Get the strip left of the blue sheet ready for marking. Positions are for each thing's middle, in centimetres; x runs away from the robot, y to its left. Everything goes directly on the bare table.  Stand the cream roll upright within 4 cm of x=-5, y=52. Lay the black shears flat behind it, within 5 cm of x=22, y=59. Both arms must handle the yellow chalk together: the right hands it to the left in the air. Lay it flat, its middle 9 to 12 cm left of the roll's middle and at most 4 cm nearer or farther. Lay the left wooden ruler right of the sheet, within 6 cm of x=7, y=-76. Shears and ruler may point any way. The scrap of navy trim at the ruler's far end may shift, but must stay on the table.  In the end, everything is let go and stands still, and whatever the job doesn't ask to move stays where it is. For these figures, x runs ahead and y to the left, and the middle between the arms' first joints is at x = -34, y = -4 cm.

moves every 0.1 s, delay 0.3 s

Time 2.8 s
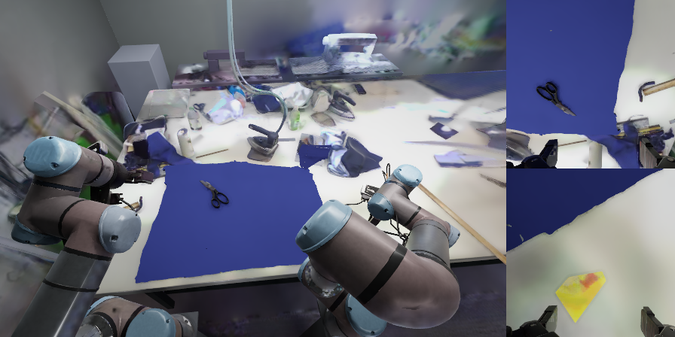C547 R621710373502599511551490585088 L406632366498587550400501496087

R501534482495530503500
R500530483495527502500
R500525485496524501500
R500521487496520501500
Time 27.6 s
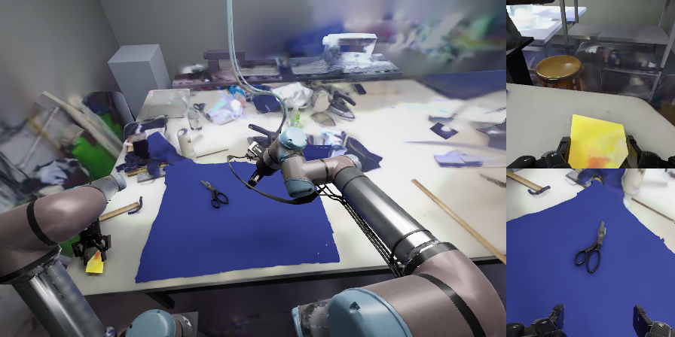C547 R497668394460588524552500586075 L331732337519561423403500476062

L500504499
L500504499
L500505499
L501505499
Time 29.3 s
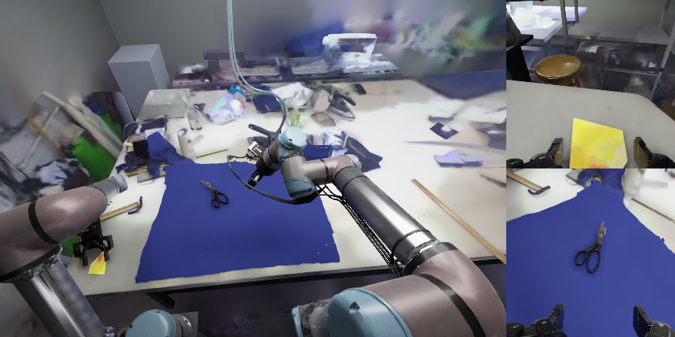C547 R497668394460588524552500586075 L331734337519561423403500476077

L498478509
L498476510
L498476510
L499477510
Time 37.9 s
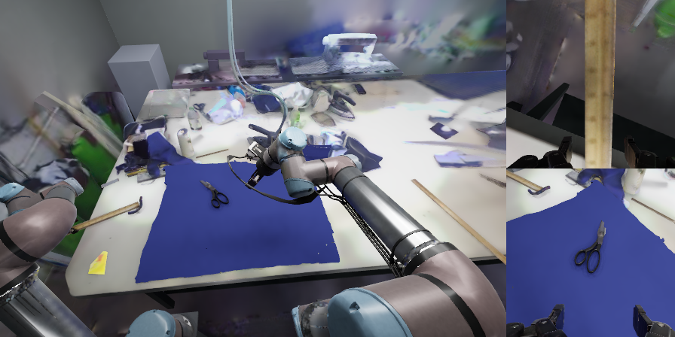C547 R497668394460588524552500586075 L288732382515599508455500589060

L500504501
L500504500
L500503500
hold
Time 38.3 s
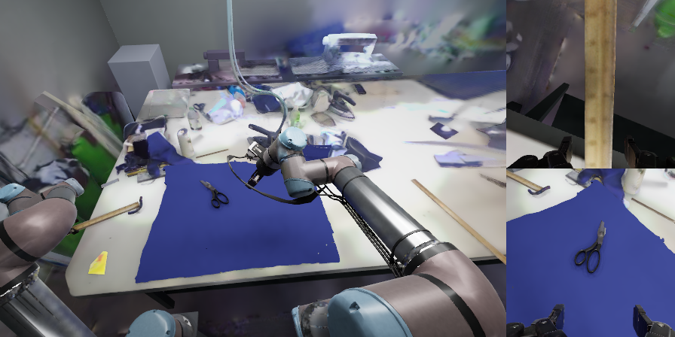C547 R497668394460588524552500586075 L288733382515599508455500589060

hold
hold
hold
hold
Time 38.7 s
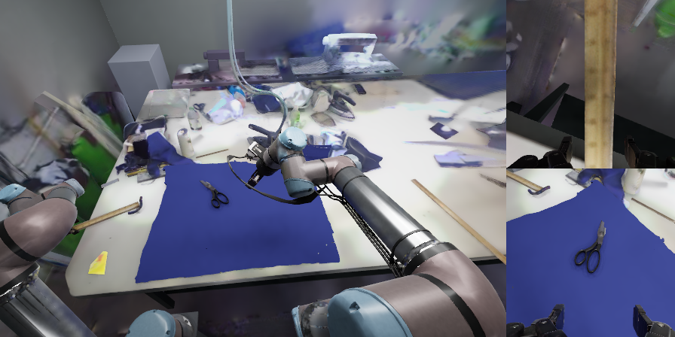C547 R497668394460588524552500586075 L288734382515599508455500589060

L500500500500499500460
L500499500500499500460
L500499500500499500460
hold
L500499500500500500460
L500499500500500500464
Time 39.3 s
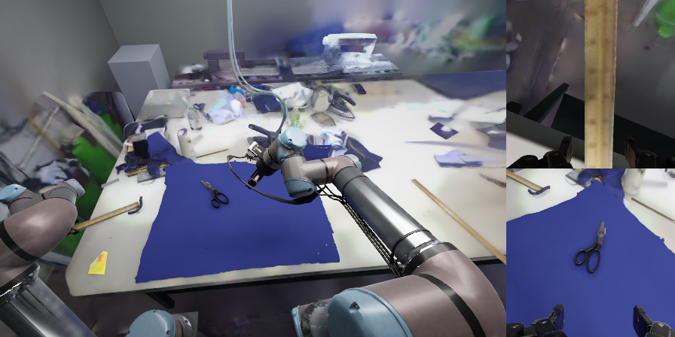C547 R497668394460588524552500586075 L288734382515599508454500589056

L500499500500500500469
L500499500500500500469
L500499500500500500469
hold
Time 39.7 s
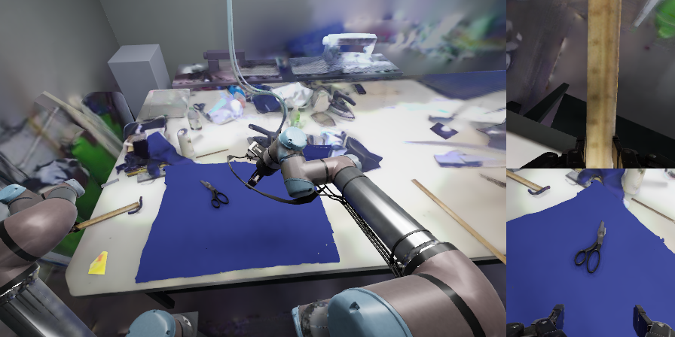C547 R497668394460588524552500586075 L288734382515599508454500589031

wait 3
L500494501500500502490
L501488501499500504490
L501483501497500506490
L502480502497500507490
L502478502496500508490
L503477501496500508490
L503482501497500507490
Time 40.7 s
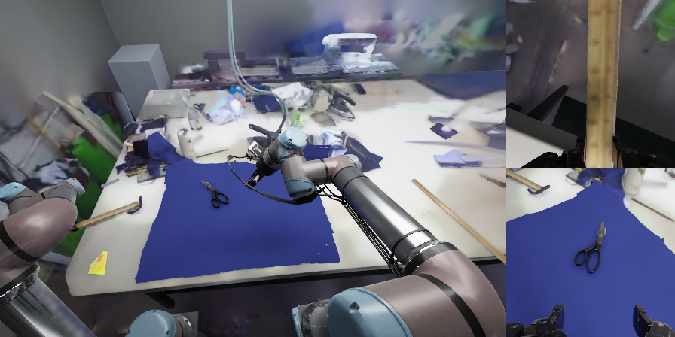C547 R497668394460588524552500586075 L288732382512599507454500589031

L503482501496500507490
L504482501496500507490
L504480502496500508490
L505479502496501508490
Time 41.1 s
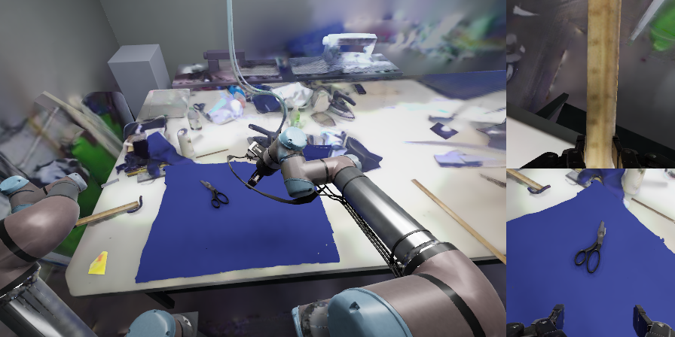C547 R497668394460588524552500586075 L288726382506600504454499589031

L505478502496501509490
L505478502496501508490
L506478502496500509490
L506478502495500509490
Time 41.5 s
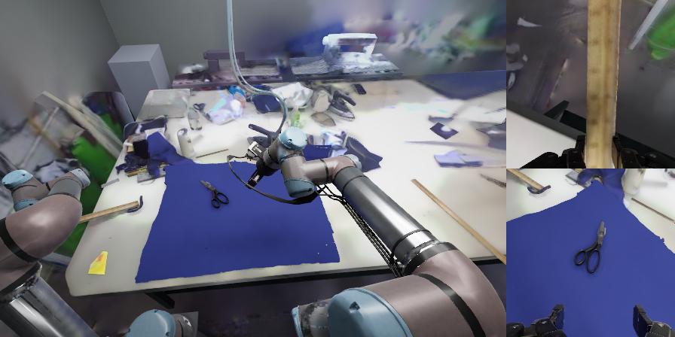C547 R497668394460588524552500586075 L289721382500600500454499589031

L507477503495500509490
L507477503495500509490
L507477503495500509490
L506478503496500508490
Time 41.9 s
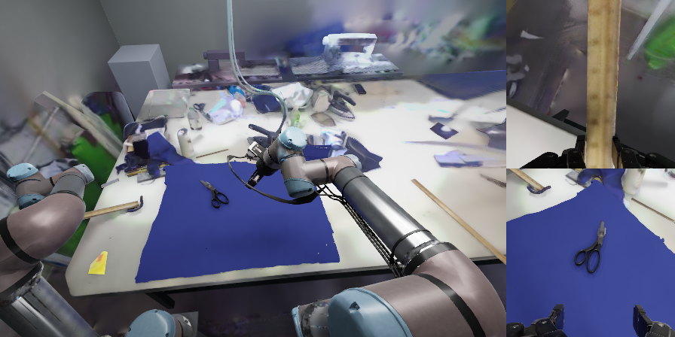C547 R497668394460588524552500586075 L290716383493600497454499589031

L505478502496500509490
L503478501496500509490
L502478501495500509490
L497480498496500508490
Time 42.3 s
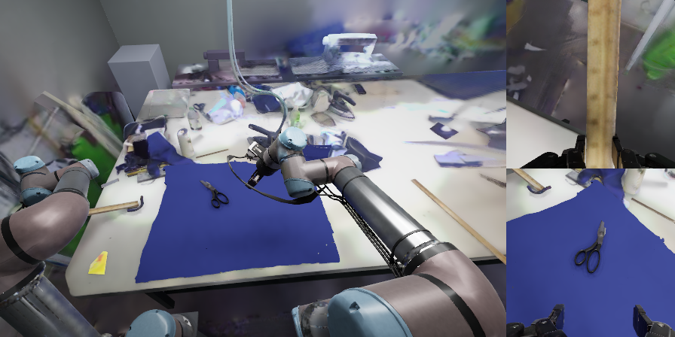C547 R497668394460588524552500586075 L291710384485599493454500589031

L492482496497500506490
L491485496498500505490
L491484497499500503490
L492482497
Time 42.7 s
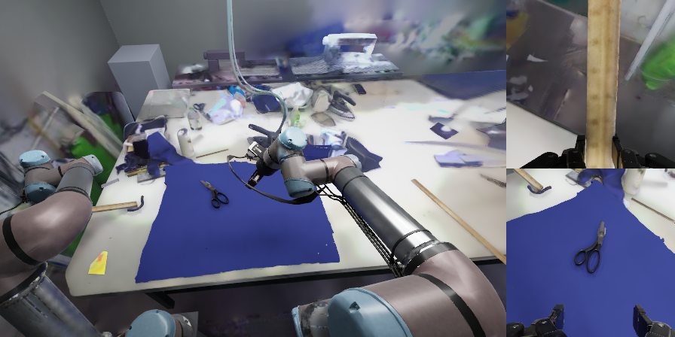C547 R497668394460588524552500586075 L291705383479597489454500589031

L493479497
L494477497
L495477498
L496483499
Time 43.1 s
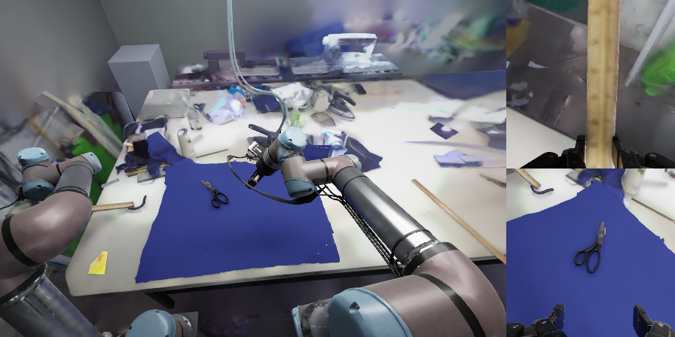C547 R497668394460588524552500586075 L289701382476596488454500589031

L497489499
L498494500
L499497500
hold
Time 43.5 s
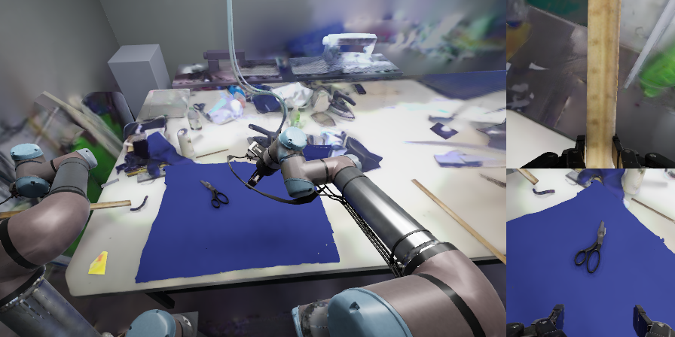C547 R497668394460588524552500586075 L288696382476596488454500589031

hold
hold
hold
hold
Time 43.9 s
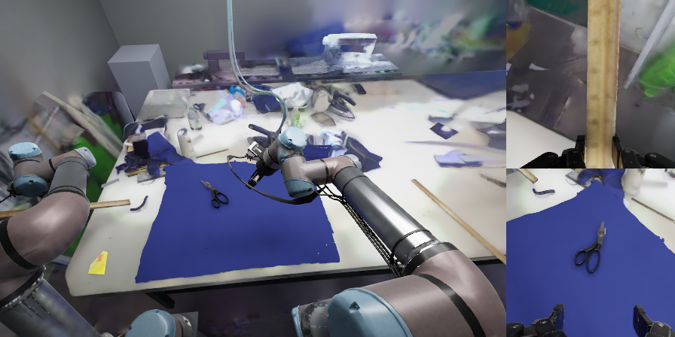C547 R497668394460588524552500586075 L288695382475596488454500589031

L507500506500502500490
L528498524501505498490
L562495549502511496490
L605492576503518493490
L595494566502516493490
L631491579503521491490
L603494558502516493490
L643490568502522490490
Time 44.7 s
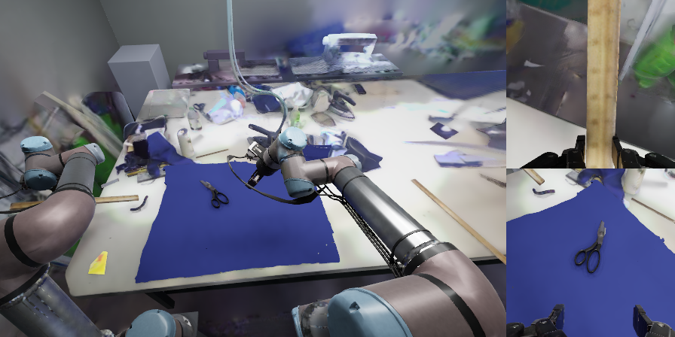C547 R497668394460588524552500586075 L299693392477597491461499592031

L613493550501517492490
L659489556501524489490
L625492540501519492490
L671487539500525489490
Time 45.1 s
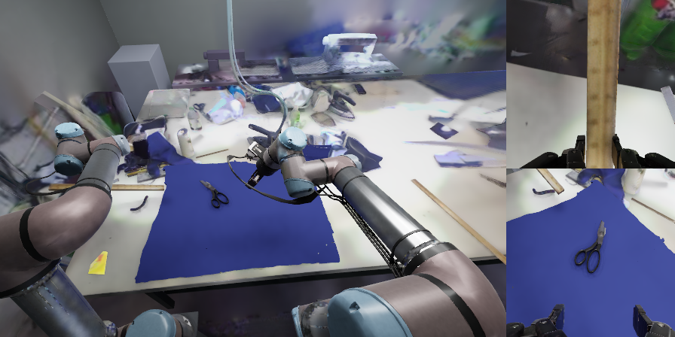C547 R497668394460588524552500586075 L327691410482598497476499597031

L634490526500520491490
L602493517500515493490
L637490511499520491490
L607492506499515493490
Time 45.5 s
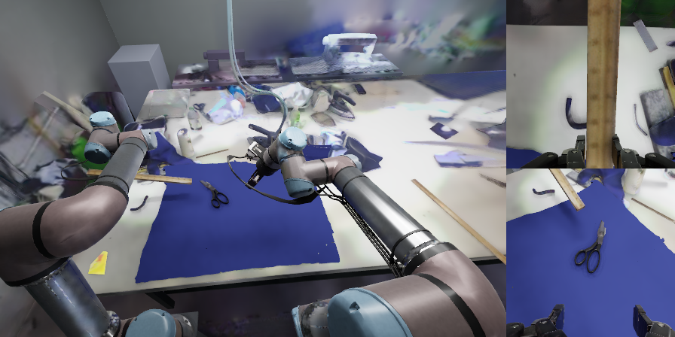C547 R497668394460588524552500586075 L360688423490599500494499600031

L658487498498523490490
L626490495498518492490
L660486481497524490490
L623490481497518492490
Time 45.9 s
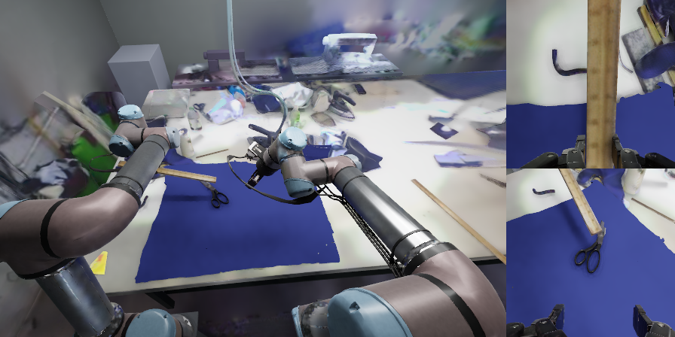C547 R497668394460588524552500586075 L390686428496600502509499600031

L647487467496523490490
L610490471497517493490
L626488458496520492490
L627487450495521492490
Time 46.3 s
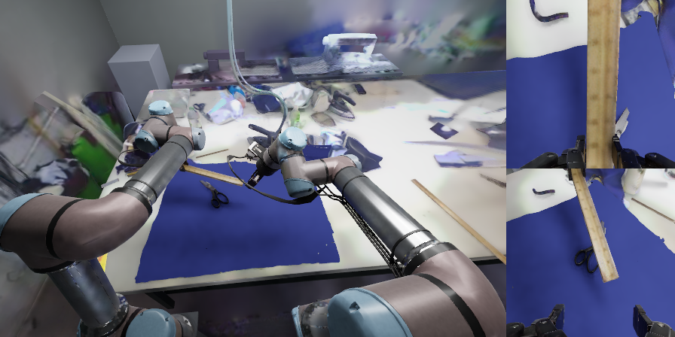C547 R497668394460588524552500586075 L424683426504600500526499597031

L601490457496516493490
L592490456496515494490
L569493463496512495490
L547495473497508497490
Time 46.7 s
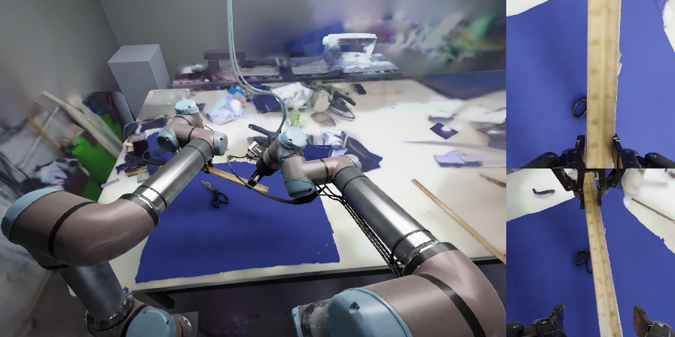C547 R497668394460588524552500586075 L453679419511599496541499591031

L530498482498505498490
L516500490499503499490
L508501494
L504501497
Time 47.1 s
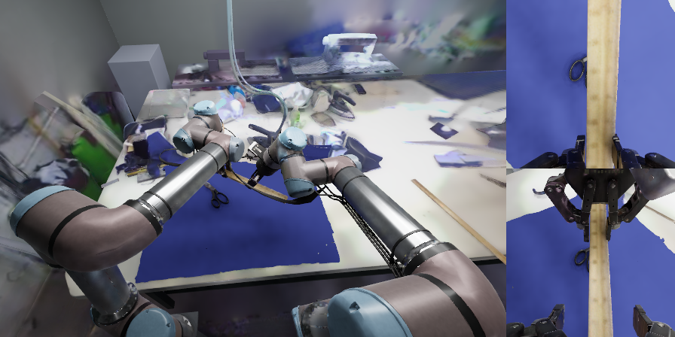C547 R497668394460588524552500586075 L472677411514599492550499586031

L502501498
L502501499
hold
hold
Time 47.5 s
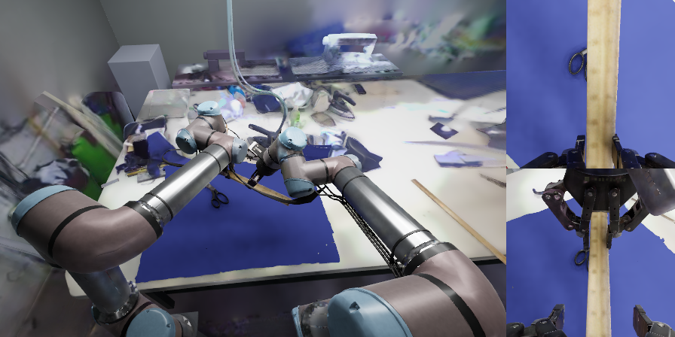C547 R497668394460588524552500586075 L474677409515599492552500586031

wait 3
L499494500
L499488500
L499482500
L499482500
L499480500
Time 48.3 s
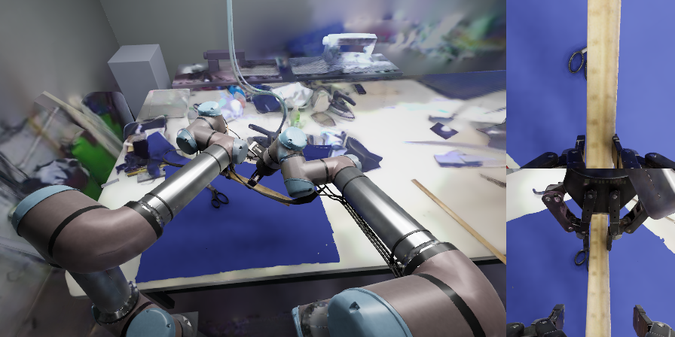C547 R497668394460588524552500586075 L475677409515599491552500585031

L499479500
L499479500
L499483500
L499488500
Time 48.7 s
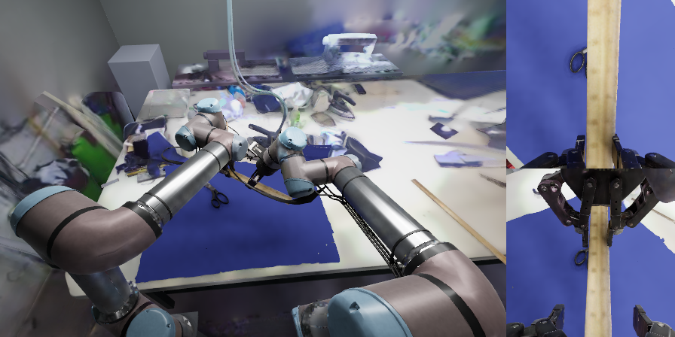C547 R497668394460588524552500586075 L475673409515599491552500585031

L499492500
L499495500
L499497501
hold
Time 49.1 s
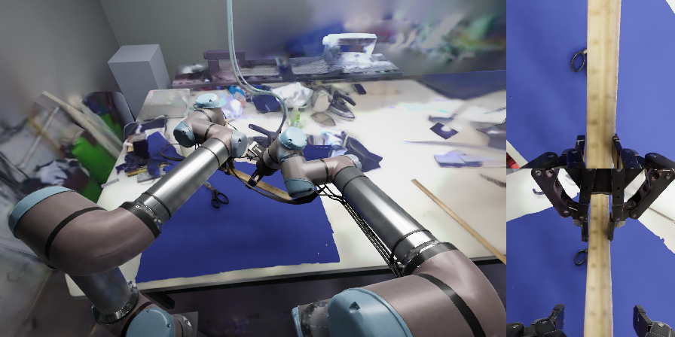C547 R497668394460588524552500586075 L475669409515599491552500585031

hold
hold
hold
R500500500500500500460
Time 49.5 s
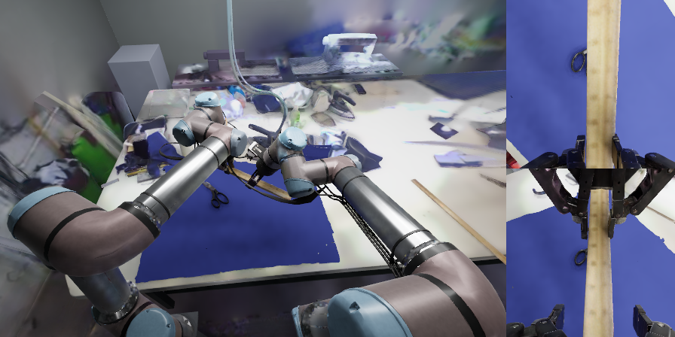C547 R497668394460588524552500586075 L475668409515599491552500585031

R500500500500500500460
R500500500500500500460
hold
R500500500500500500460
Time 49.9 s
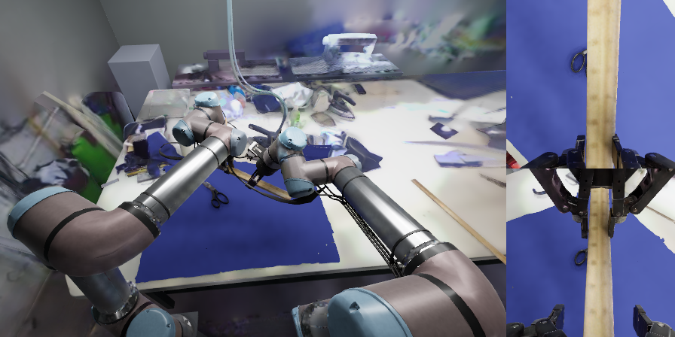C547 R497668394460588524552500586075 L475668409515599492552499585031

R500500500500500500460
R500500500500500500465
R500500500500500500465
R501500500500500500469
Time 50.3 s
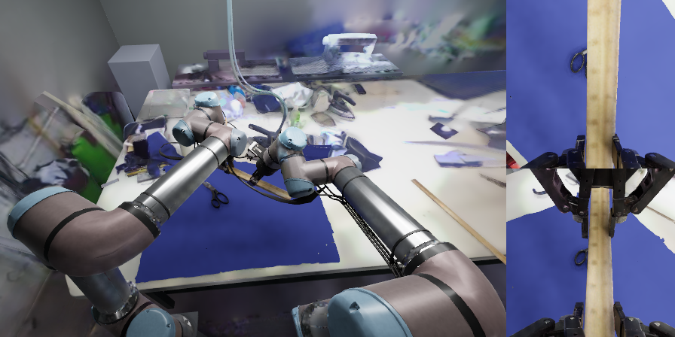C547 R497668394460588524552500586035 L475668409515599492552499585031

R501500500500500500469
R500500500500500500469
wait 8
L500499499500500500540
L500498500500500500540
L499492500500500500540
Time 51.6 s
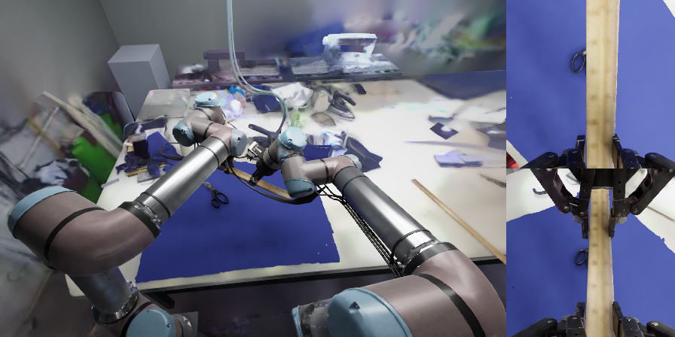C547 R497668394460588524552500586031 L475669409515599491552500585031

L498486501500500500540
L498481502500500500540
L498476504501500500539
L497474504501500500523
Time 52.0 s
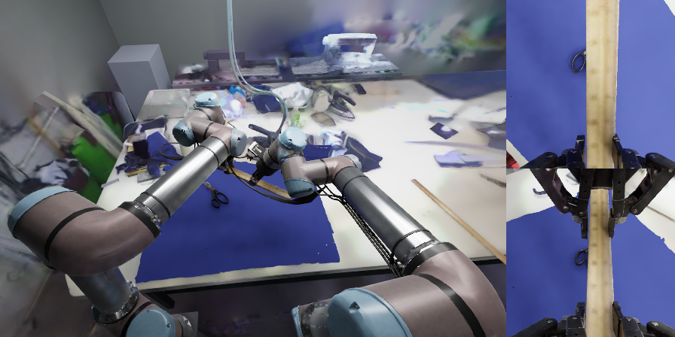C547 R497668394460588524552500586031 L474668409514599491552500585040

L497475504501500500517
L497481503501500499516
L498487503501500499508
L499492502
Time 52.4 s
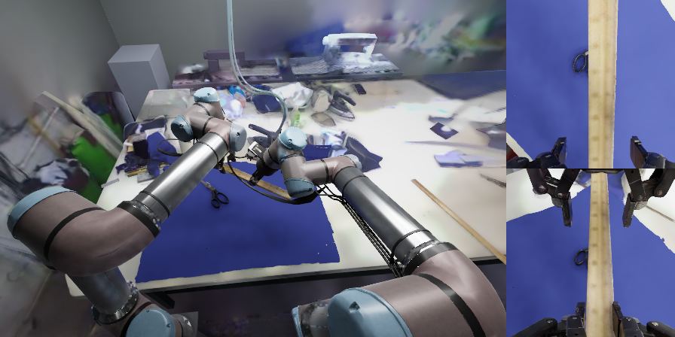C547 R497668394460588524552500586031 L474664409514599491552501585075

L500494502
L500495501
L500496501
L500496501
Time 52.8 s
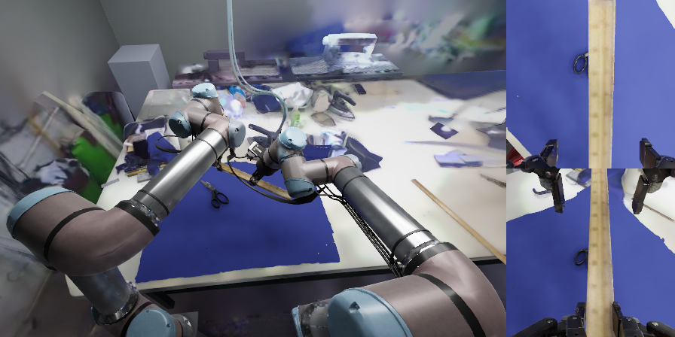C547 R497668394460588524552500586031 L473661409514599491552500585087

L500497501
L500498501
hold
hold
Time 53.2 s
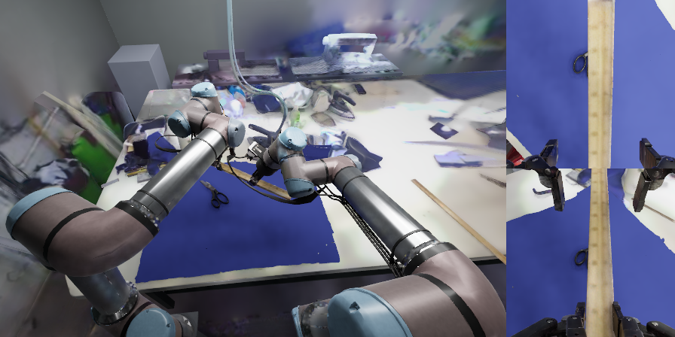C547 R497668394460588524552500586031 L473660409515599491552500585087

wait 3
R503501503
R512504510500499499490
R526509521500499497490
R544514535499499496490
R564521547499499494490
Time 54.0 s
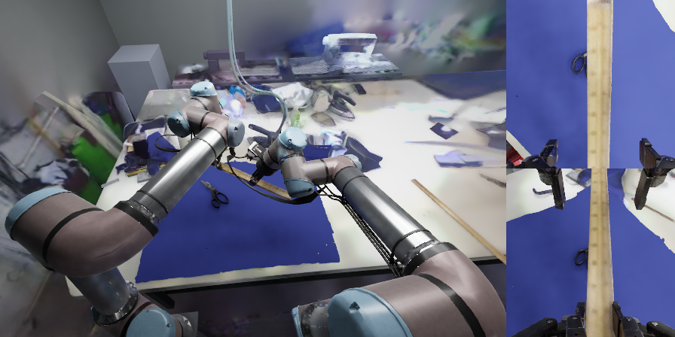C547 R497668394460588524552500586031 L473660410515599492552499585087

R585527557498498493490
R607533564497498492490
R588527550498498494490
R604531551497497494490
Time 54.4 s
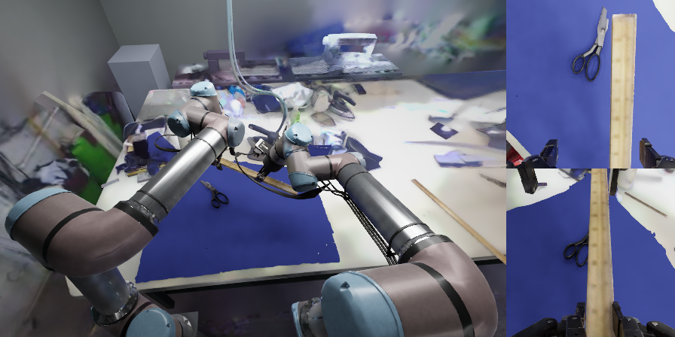C547 R506671402462590524551499586031 L473660410515599492552499585087

R622536548496497495490
R601529538497497496490
R623535536496497496490
R642541530496496497490
